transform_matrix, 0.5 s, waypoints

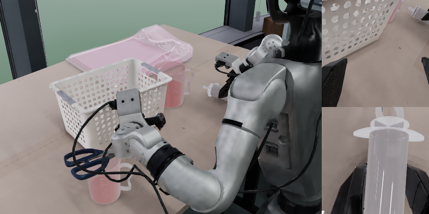R 306 -200 25, 55 11 -83, 19 -98 -1, 38. L 259 167 114, 57 -75 -34, -71 -65 26, 73. Camera -294 655 602, 61 -60 -52, -70 -72 0
right matrix: 0.813 0.192 0.549 0.306 0.154 -0.981 0.115 -0.200 0.561 -0.009 -0.828 0.025; gripper: 0.038
left matrix: 0.417 -0.712 0.565 0.259 -0.095 -0.653 -0.752 0.167 0.904 0.260 -0.340 0.114; gripper: 0.073

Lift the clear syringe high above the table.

right matrix: 0.786 0.260 0.560 0.303 0.096 -0.947 0.306 -0.199 0.611 -0.187 -0.770 0.090; gripper: 0.000
left matrix: 0.417 -0.712 0.565 0.259 -0.095 -0.652 -0.752 0.167 0.904 0.261 -0.340 0.122; gripper: 0.072
